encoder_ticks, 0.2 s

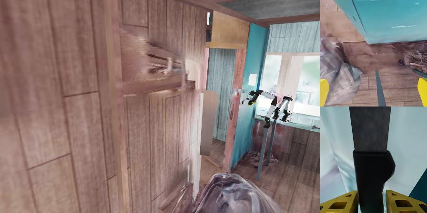R joints -114 132 40 25 -27 63, -70 -619 845, 27 -51 -81, -5 84 -55, 24. L joints 12 78 97 -84 6 11, 273 317 1275, 42 -3 -91, -3 -100 2, 93. Camera -560 3309 2060, 64 -71 -28, -74 -67 0
747,3553,2508,2336,1738,2770,24,2179,2935,3147,1089,2120,2177,93

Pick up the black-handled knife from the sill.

741,3570,2519,2379,1701,2770,47,2179,2935,3147,1089,2120,2177,93
